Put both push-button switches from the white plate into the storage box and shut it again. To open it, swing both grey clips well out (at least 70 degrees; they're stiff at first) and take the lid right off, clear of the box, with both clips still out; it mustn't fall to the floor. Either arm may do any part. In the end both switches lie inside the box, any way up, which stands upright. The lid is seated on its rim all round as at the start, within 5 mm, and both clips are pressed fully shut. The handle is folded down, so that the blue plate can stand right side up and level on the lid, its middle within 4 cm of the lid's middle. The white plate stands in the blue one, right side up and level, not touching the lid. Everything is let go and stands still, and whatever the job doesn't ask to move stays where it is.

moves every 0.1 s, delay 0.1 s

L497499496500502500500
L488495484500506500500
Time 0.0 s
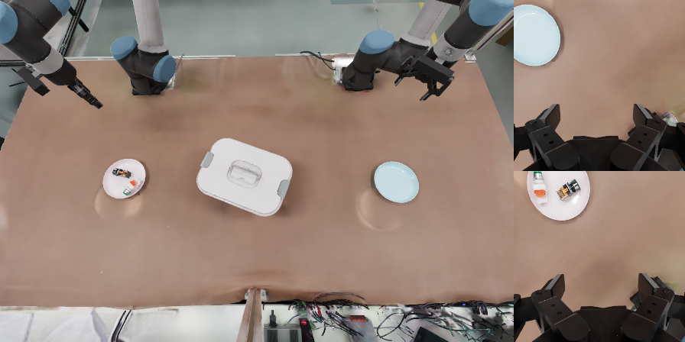C570 R355662372501600504426498567085 L624661375499600500425499566085

L473491465500513500500
L454488443500521500500
L433487421500530500500
L411491402500537500500
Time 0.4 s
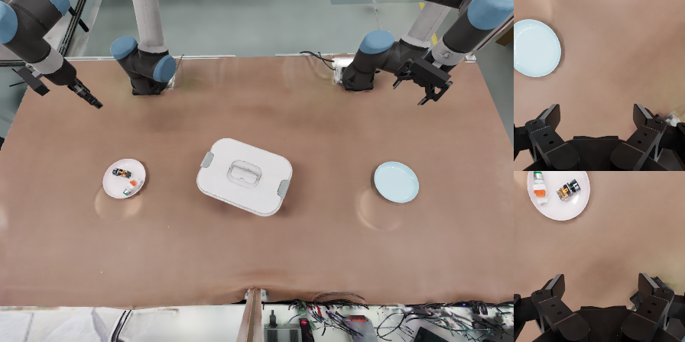C570 R355662372501600504426498567085 L618658368499600500431499573085

L425495420500531500500
L409503411500535500500
L393515405500539500500
L411515424500532500500
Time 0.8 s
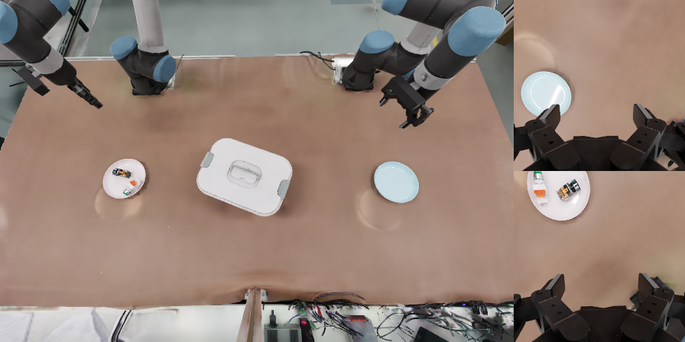C570 R355662372501600504426498567085 L599656346499600500454499589085

L393527417500537499500
L420523440500527499500
L401535434500532499500
L386549431500536500500
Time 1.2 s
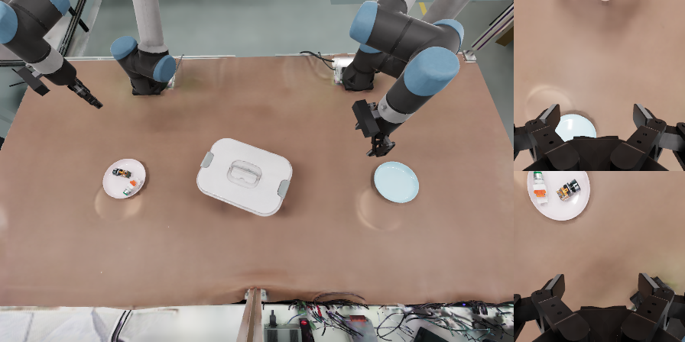C570 R355662372501600504426498567085 L576661327500600500481500598085

L406543445500530500500
L395554445500533500500
L394561451500533500500
L416550464500526500500
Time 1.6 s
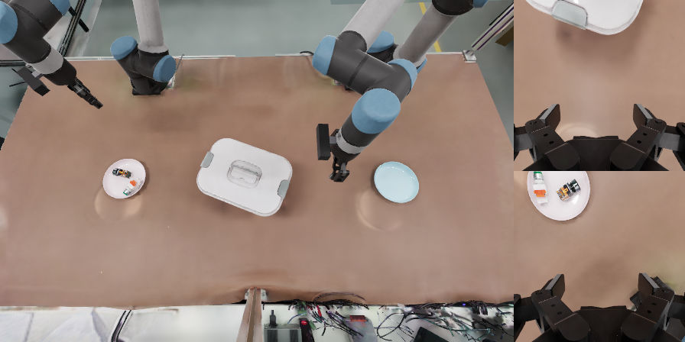C570 R355662372501600504426498567085 L552671312500600500508500600085

L417553468500525499500
L428550475500522499500
L441542481500518499500
L459531488500513500500
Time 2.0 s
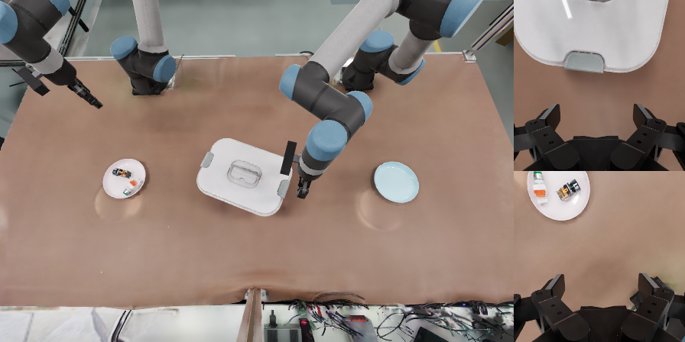C570 R355662372501600504426498567085 L531683304500600500529500596085

L475521493500508500500
L487512497500504500500
L493508499
L496505500
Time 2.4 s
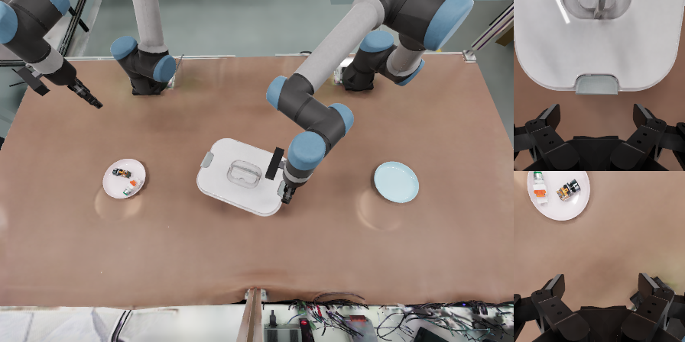C570 R355662372501600504426498567085 L524688301500600500537500593085

L498504501
L499503501
L499502501
hold
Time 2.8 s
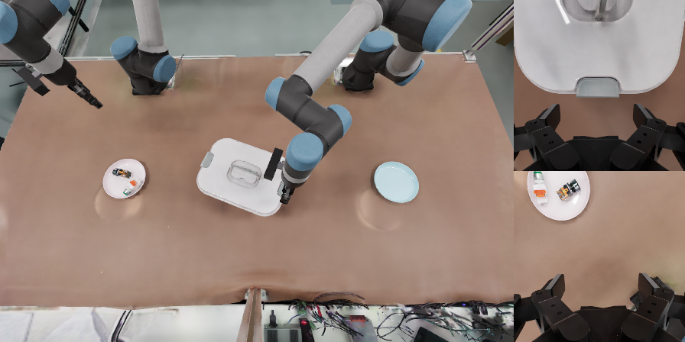C570 R355662372501600504426498567085 L523689301500600500537500593085

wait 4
R502500497500498500500
R507500489500491500500
R516501476500480500500
R528503460499467499500
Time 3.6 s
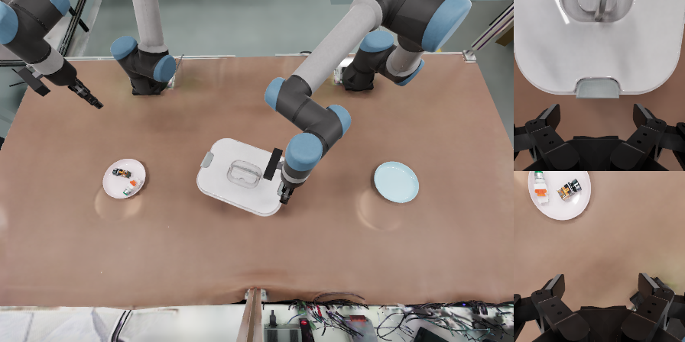C570 R356662371501600504424498565085 L523690301500600500537500593085

R543506445499453499500
R561511433499442499500
R581517425498432499500
R601524422498425499500
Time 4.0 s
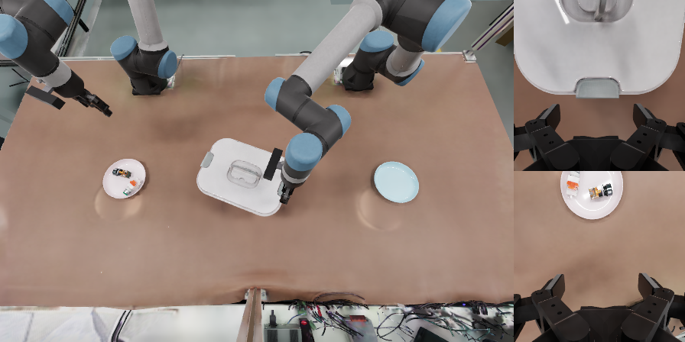C570 R365663360500600503407499536085 L523690301500600500537500593085

R584521440499440499500
R599527444499438499500
R612534450499435499500
R592528463499449499500
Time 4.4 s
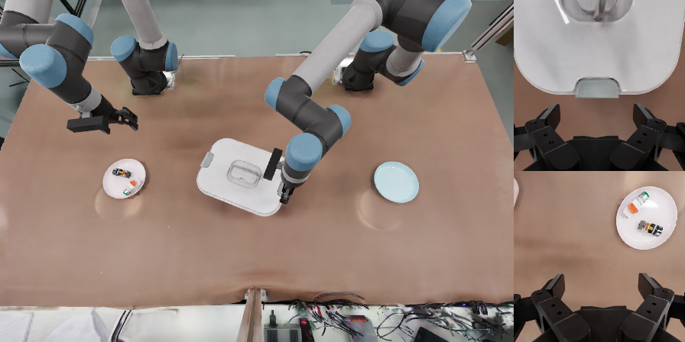C570 R387669344499600502402500481085 L523690301500600500537500593085

R606535467499444499500
R614540475499443499500
R623545482499441499500
R598536488499454499500
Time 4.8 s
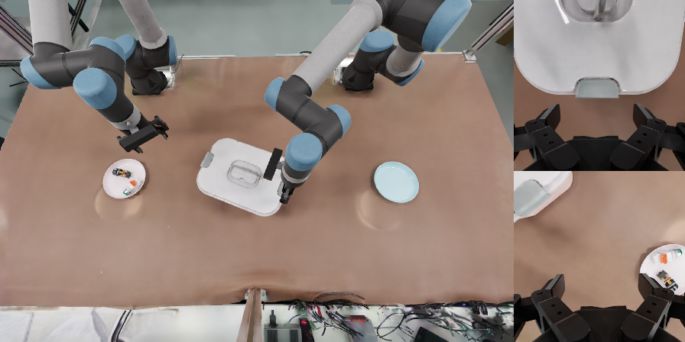C570 R412677335499600501421500438085 L523690301500600500537500593085

R593536495499457499500
R580532500500464499500
R565526502500471499500
R546519502500480500500
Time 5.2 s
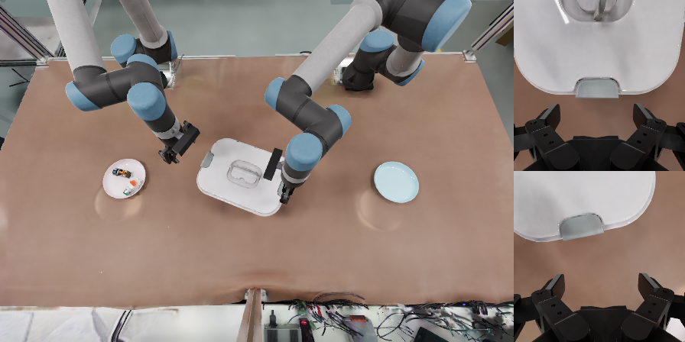C570 R435686333500600500450500413085 L523690301500600500537500593085

R528512502500488500500
R515506501500494500500
R508503500500497500500
R504501499
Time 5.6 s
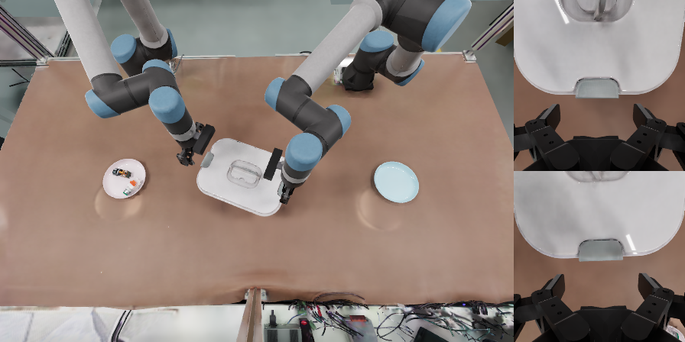C570 R443689334500600500461500408085 L523690301500600500537500593085

R502501499
hold
hold
hold
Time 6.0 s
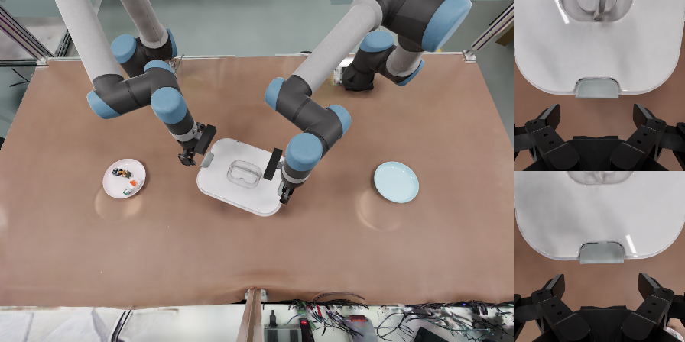C570 R444690333500600500462500407085 L523690301500600500537500593085

hold
R500505500500500500490 L502505499500500500490
R500510500500500500490 L504509498500500500490
R500515499500500500490 L504515498500500500490
R500519500 L503519498
R501522500500500500495 L502522499
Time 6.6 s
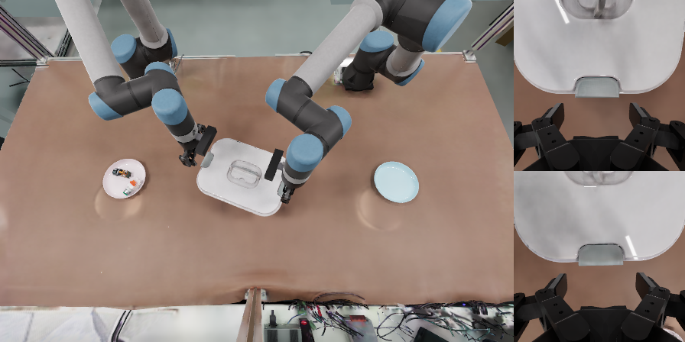C570 R444691333500600500463500407077 L524691301500600500537500593076

R501523501 L501525499
R500524501 L501527499
R500524501 L500528499
R500522501 L500525500
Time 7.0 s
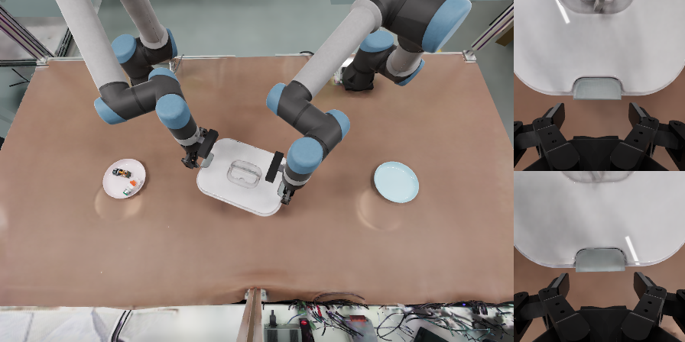C570 R445696333500600500463500407075 L524695301499600500537501593075

R500519502 L500523500
R499514502 L500518500
R499509502 L500514500
R499506502 L500510500
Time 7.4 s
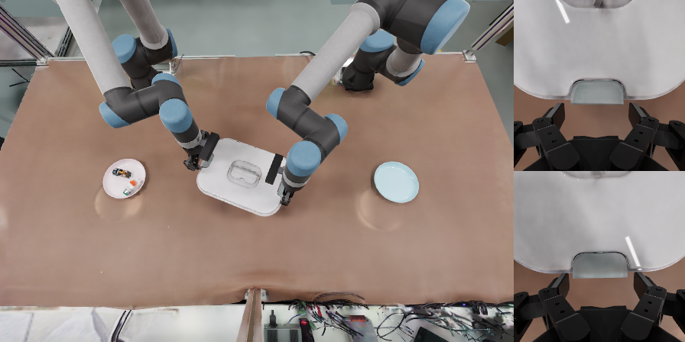C570 R445700332500600499463500407075 L524699301499600499537501593075

R499504502 L500508500
R499502502501500500495 L500506500501501499495
R499501502501500500495 L500503500501501499495
R499500502501500500491 L500501500500500499491
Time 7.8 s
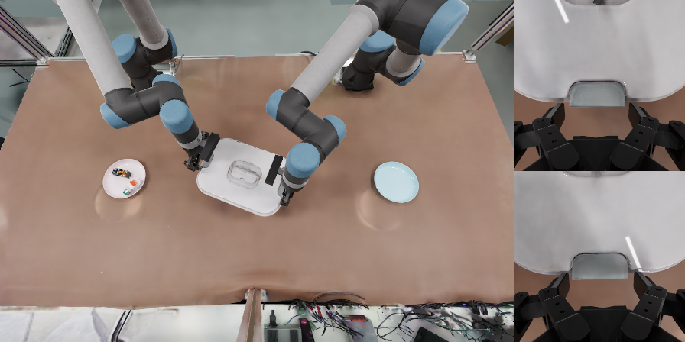C570 R445701332500600500463500407075 L524701301500600500537500593075

R499499502500500500491 L500498500500500500491
R499499502500500500490 L499496500500500500492
R499498501500500500492 L499495500500500500492
R499497501500500500489 L500495500500500500491
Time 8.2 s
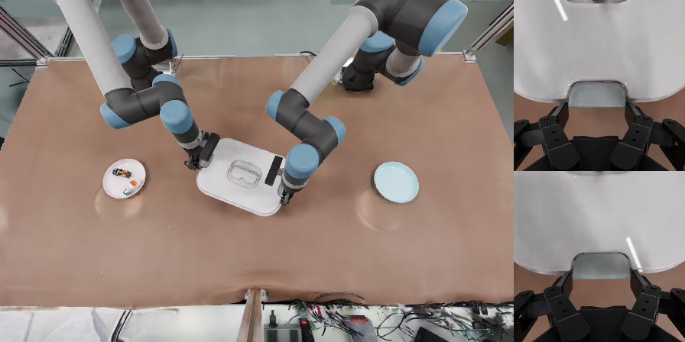C570 R445701333500600500463500407067 L524701301500600500538500593066

R499496500500500500491 L500495500500500500491
R499496500500500500478 L500496500500500500480
R499497500500500500480 L500496500500500500480
R499497500499500497481 L500497500501500503481
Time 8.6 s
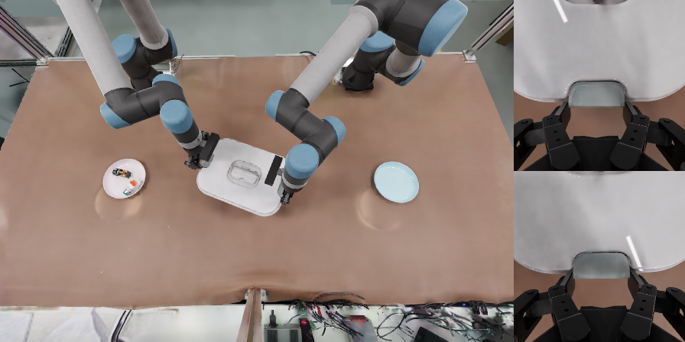C570 R445701333500600500463500407061 L524701301500600500538499593061

R499498501498500494481 L500497500502500506481
R498498501496500490481 L501498500504500510481
R498499501494500486490 L501498500505500514490
R498499501493500483490 L502499500506500517490
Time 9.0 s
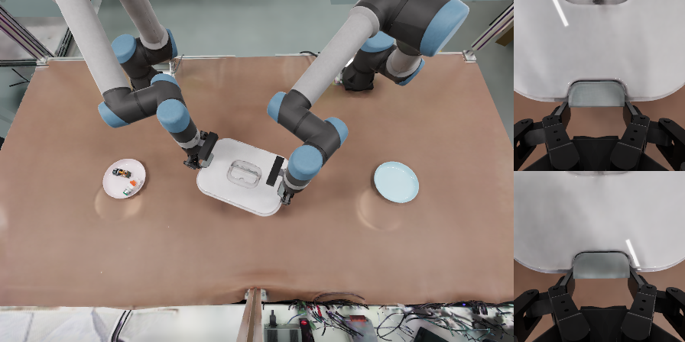C570 R444701333504600499463501407061 L524701301497600502538499593061

R497499501492500481490 L502499500507500520490
R497500501491500480490 L502499500508500521490
R497500501491500479490 L502499499508500521490
R497500501491500479490 L502499499508500522490
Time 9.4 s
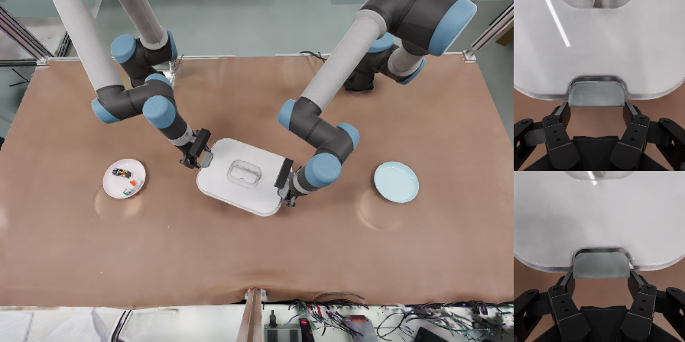C570 R444701333519598493463500407061 L525702301482598508538499593061

R498500501491500479490 L502499499508500522490
R498500501491500479490 L502500500508500522490
R498500501491500478490 L502500500508500522490
R498500501491500479490 L501501500508500521490
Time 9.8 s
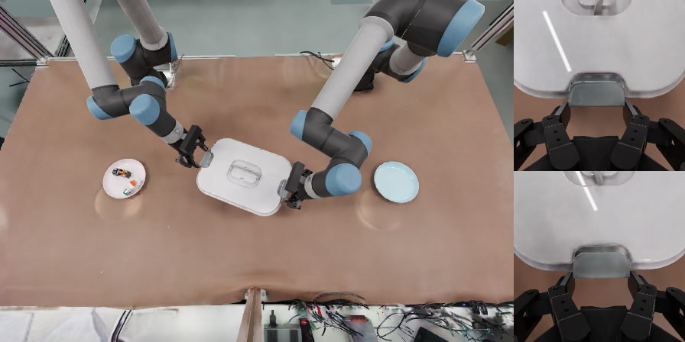C570 R443702333536592486463500407061 L525702300465592515538499593061

R498500501491500479490 L501501499508500521490
R498500500492500481490 L501500499507500519490
R498500500492500482490 L501500499507500518490
R499499500494500487524 L501500499505500513524
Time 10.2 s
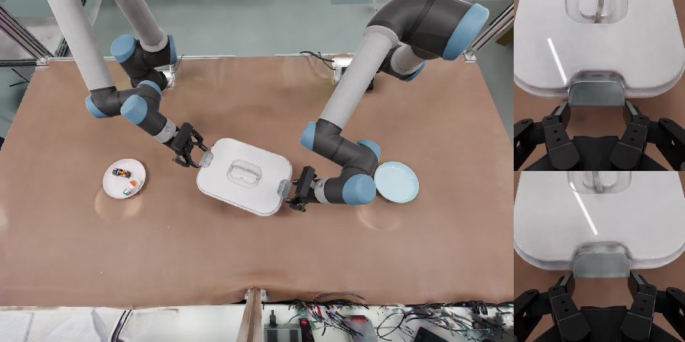C570 R443703334551584480463500407061 L526703300450584521538499593061

R499499500496500491524 L501499500503500509524
R499499500498500495524 L501499500502500505524
R499499500499500497524 L501499500501500503524
R498496500499500499522 L501494500500500502516
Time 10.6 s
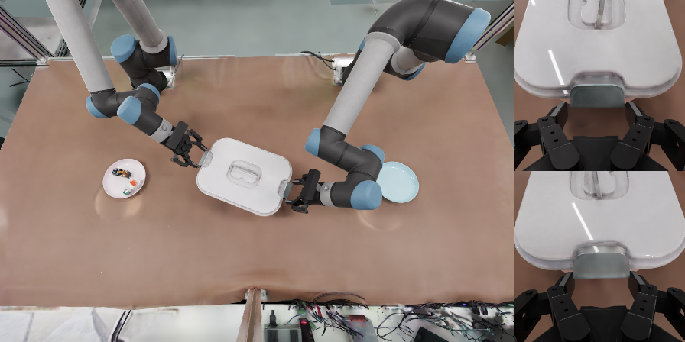C570 R443702334558578477463500407070 L526703300443579524538500592076

R498493501500500499507 L502489500
R498490501 L501484500
R499487501 L501479500
R499486500 L500475500
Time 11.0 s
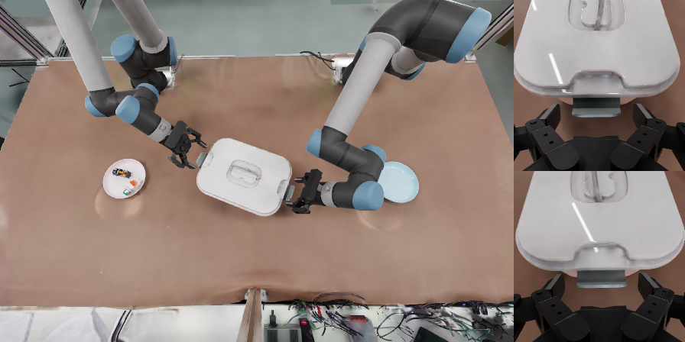C570 R443701334559578477463500407085 L526702300442578524538500592085

R500484500 L499473500
R501484499 L499472500
R501483498 L498471500
R501486498 L498476500
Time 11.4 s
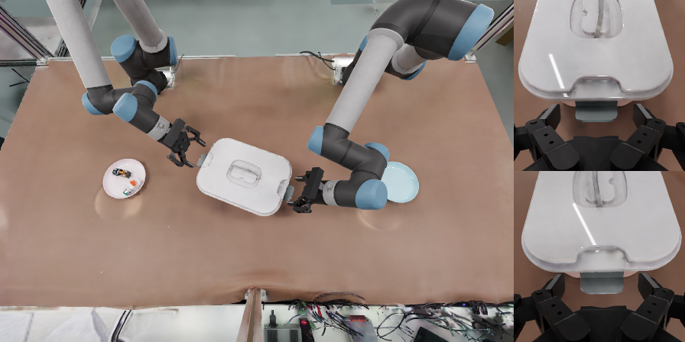C570 R442699334559578477463501407085 L526698300442578524538499592085

R501489498 L498481500
R501493499 L499485500
R501495499 L499488500
R501496500 L499491500
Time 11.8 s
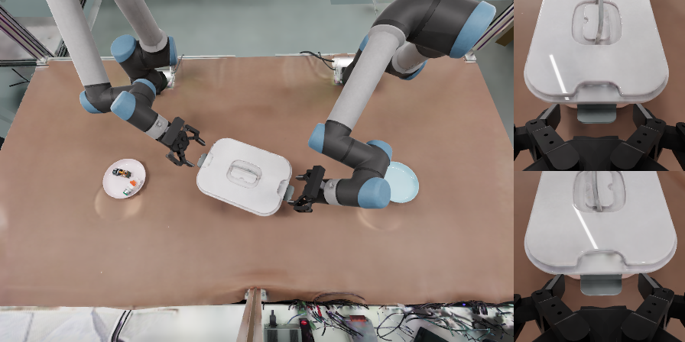C570 R442696334559578477463501407085 L526694300442578524538500592085

R501498500 L499494500
L499497501
hold
hold
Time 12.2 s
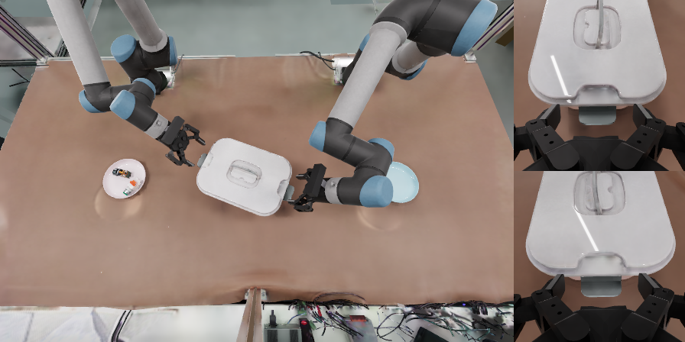C570 R443695334559577477463501407085 L526691300442578524538500593085

L500503500
L500503500
L500503500
L500503500
L500503500
L500503500
L500503500
L487502504500500496500
L455499513499500489500
L414493528496501480500
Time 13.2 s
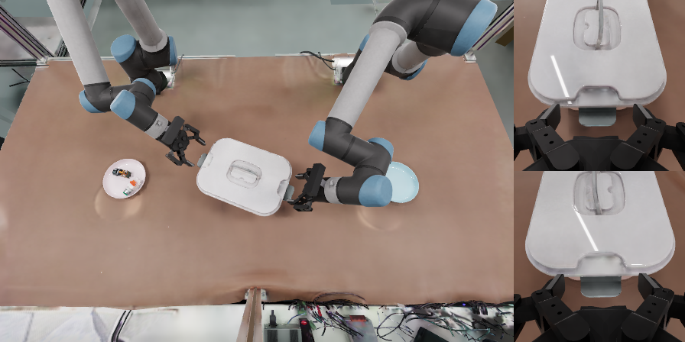C570 R443695334559577477463500407085 L525692300442578524538500592085

L380485544492500474500
L396486539492500478500
L393481546490499479500
L412482541490499484500
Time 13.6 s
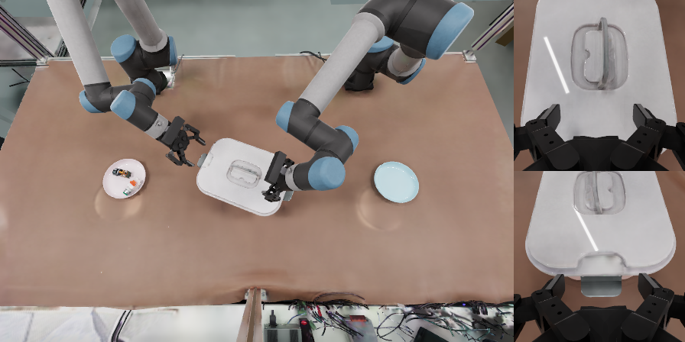C570 R443696334559577477463500407085 L502690308457588520538497592085

L437485531492499488500
L459490521495499493500
L478494512497500496500
L490497505
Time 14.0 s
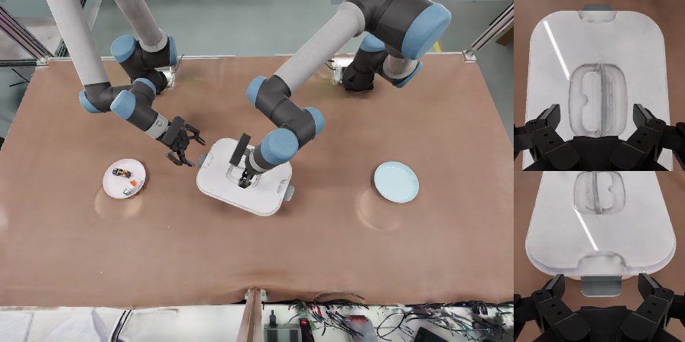C570 R443696334559577477463500407085 L485686316467593514537499593085

L495498502
L498499500
hold
hold
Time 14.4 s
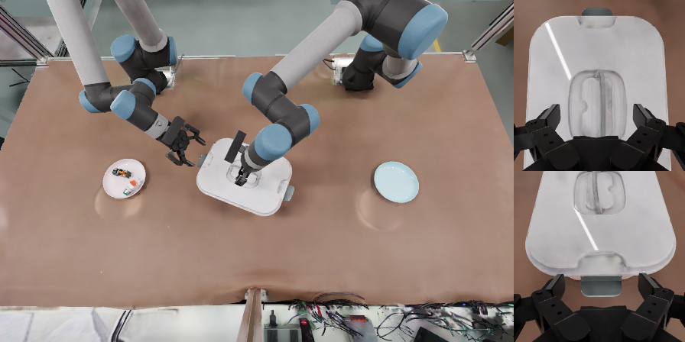C570 R443696334559577477463500407085 L483686317468594513538500593085

R493502497499500502500
R475509488499501506500
R448519477498501512500
R415530467498501520500
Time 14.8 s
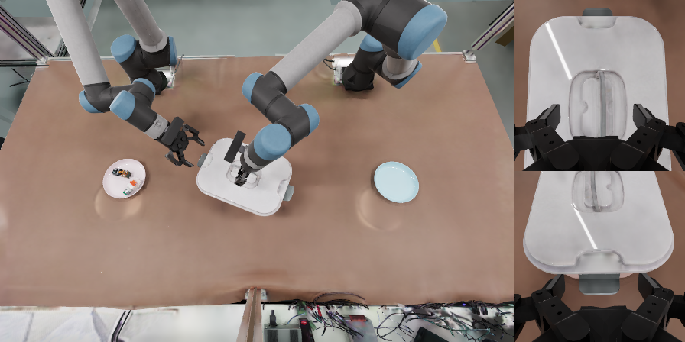C570 R441696333557578476463499407085 L483686317468594513538500593085

R382539462499500527500
R399532470499499523500
R378536474501498526500
R361537483505496528500
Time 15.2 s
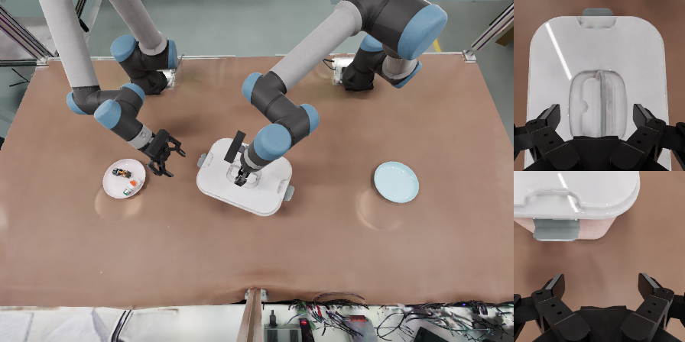C570 R418704325542587475463491407085 L483686317468594513538500593085

R386530489505496523500
R370531498508494525500
R363530509512492525500
R390522510510494520500
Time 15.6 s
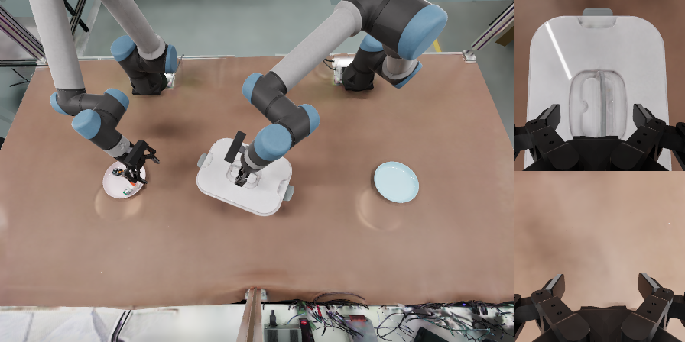C570 R388713322524595480469488406085 L483686317468594513538500593085

R386521518513492519500
R392518524514492517500
R399515527514492515500
R418511524512493512500
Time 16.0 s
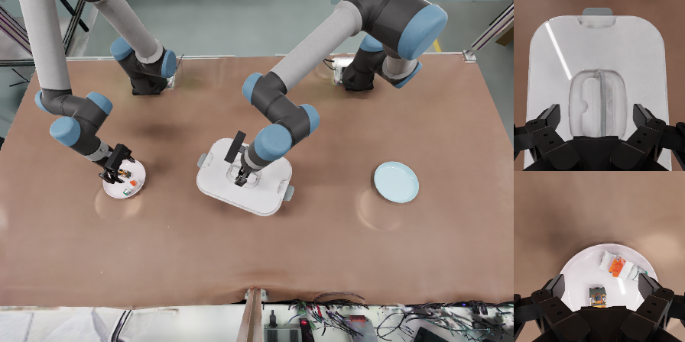C570 R360718326508599491476493403085 L483686317468594513538500593085

R444507517508495508500
R467503510505497504500
R482501505503498502500
R491500501
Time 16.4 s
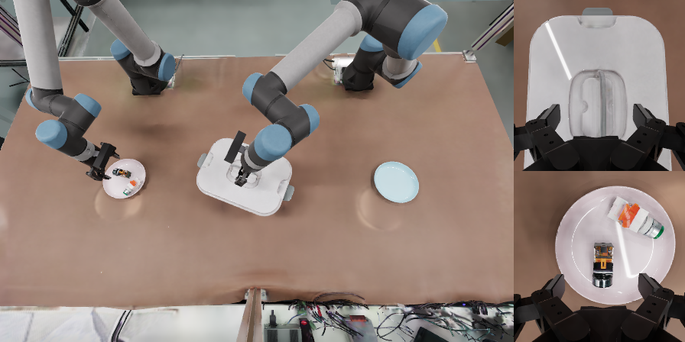C570 R344721331501600500482500402085 L483686317468594513538500593085

R495499500
R497499499
R499499499
hold
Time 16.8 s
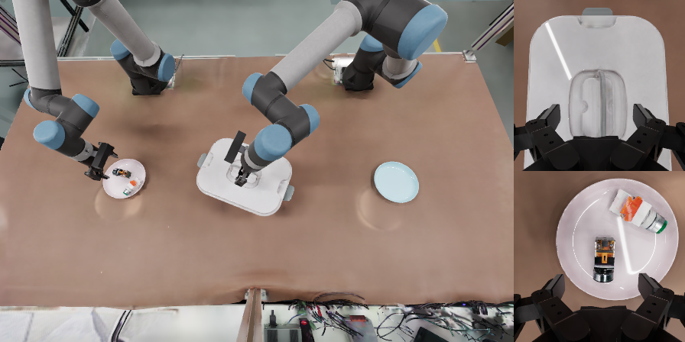C570 R343721331500600501482501402085 L483686317468594513538500593085

hold
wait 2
R505503498499501500471 L500502500500500500462
R510505496499502500471 L500504500500500500462
R511510495499503500471 L500506500500500500462
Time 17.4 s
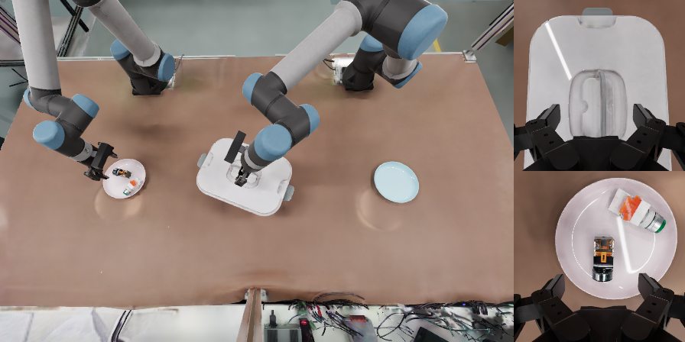C570 R343721331500600500482500402085 L483686317468594513538500593085

R511515495499503500490 L501508500
R509519497500503500480 L501510500500500500476
R507522498500503500495 L501511500500500500490
R505523500 L501512500
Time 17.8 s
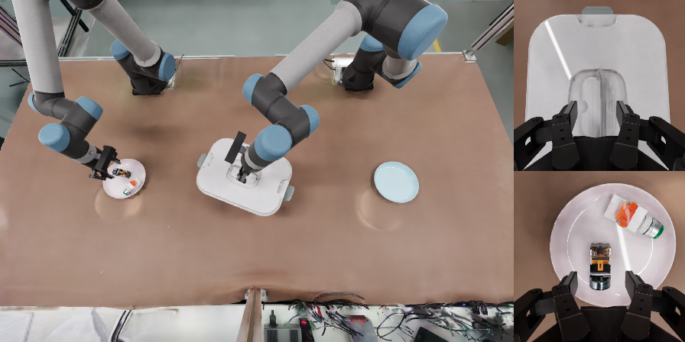C570 R345723330500600500480500402056 L483687317468594513538500593047

R504524501 L501513500
R503524501 L501513500
R502525502 L501513500
R501522502 L501514500500500499483
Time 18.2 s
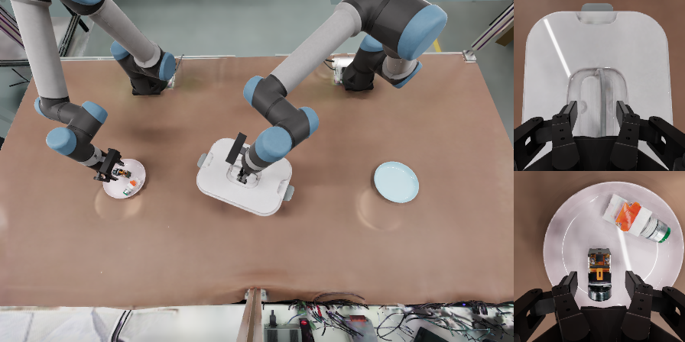C570 R346729329500600500478500402056 L483689317468594513538500593047

R501519502 L501514500500500499483
R501513502 L501511499500500499460
R501509502 L500509499500500499460
R501505502500500500460 L500506500500500500467
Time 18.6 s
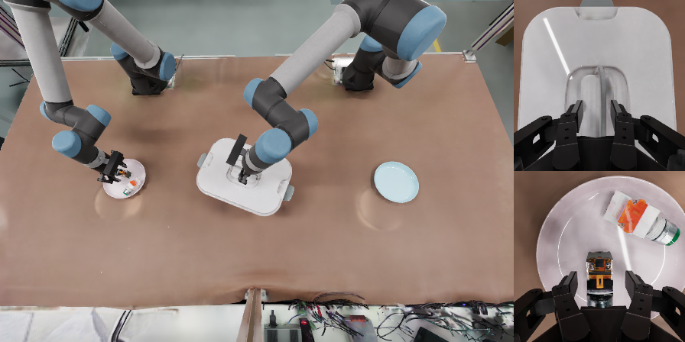C570 R346733329500600500478500402056 L484691317468594513538500593032

R501503502500500500460 L500505500500500500470
R501502502500500500460 L500504500500500500484
R501501502 L500503500500500500493
R501501502500500500460 L500503500501500500493
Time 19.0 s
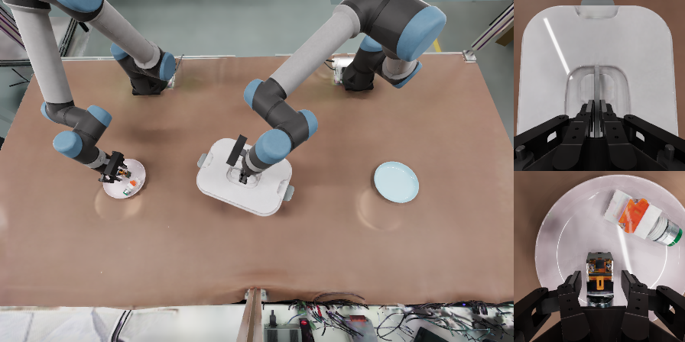C570 R346734329500600499478499402040 L484692317468594512538501593007

R501501501500500500467 L500503500501500499493
R501500501500500500473 L500503500
R501500501500500500473 L500503501
R501494501500500500473 L500499501
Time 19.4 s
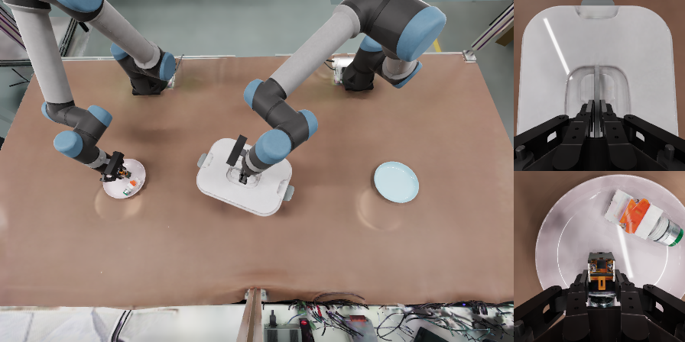C570 R346734329500600499478499402027 L484692317468594513538500593007

R501489501 L500496501
R501483501 L500492500
R501479500 L500489500
R501476499 L500486500
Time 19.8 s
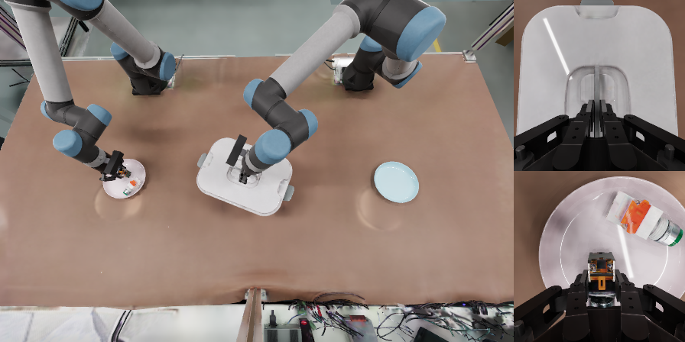C570 R347732330500600500478500402027 L484691317469594513538500593007

R501474498 L500484500
R502473497 L500481500
R502473497 L501478499
R503473496 L503476498
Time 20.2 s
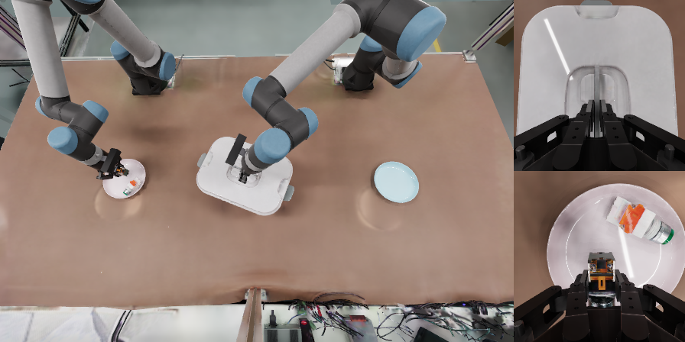C570 R347727330500600500478500402027 L484689317469594514538499593007

R503473496 L505474497
R504473496 L508474496
R505473495 L509474496
R506473495 L511475495
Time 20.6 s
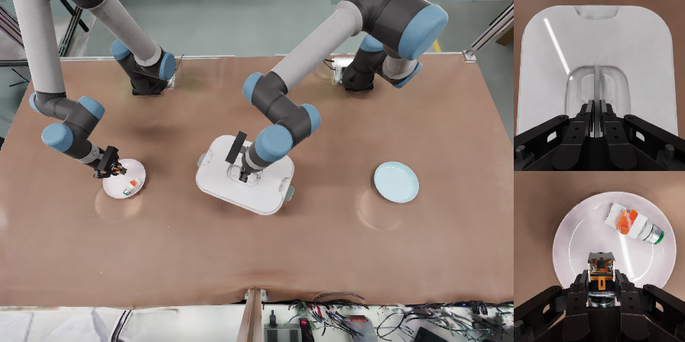C570 R348722330500600500478500402027 L485685317470594514538499593007

R507474495 L512476495
R509474494 L513476494
R510475494 L514477494
R512477493 L515477494
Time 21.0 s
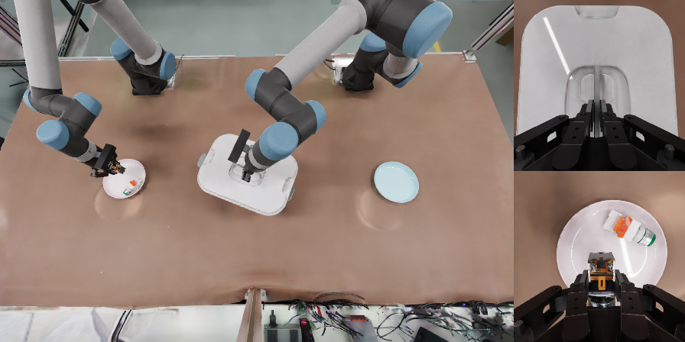C570 R350717329500600500478500402027 L487681316470594514538499593007

R514478492 L515478493
R511483493 L512482495
R508487495 L508485496
R504491496 L505488498
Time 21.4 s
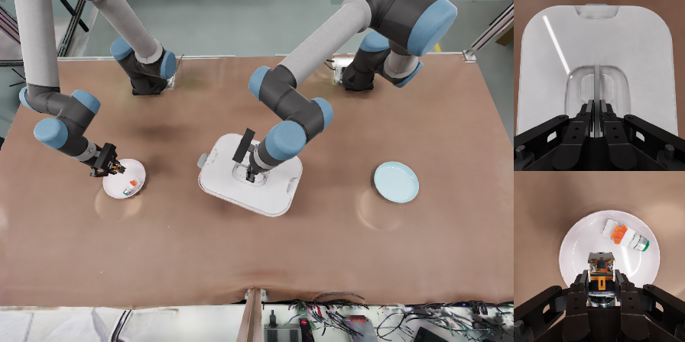C570 R353712328500600500478500402027 L491678314470594514538499593007

R502493497 L503490499
R501495497 L501492499
R500495498 L501492500
R500496498 L500493500
